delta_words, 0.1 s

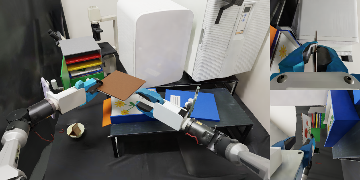R 13 458 546, -75 -3 66, -2 100 3, 44. L -144 457 634, 61 5 79, 2 -100 5, 5. Camera 744, 0 61 79, 100 1 0

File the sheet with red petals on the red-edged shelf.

R left 1 away 2 tipaway 0 L tipaway 0 close 5
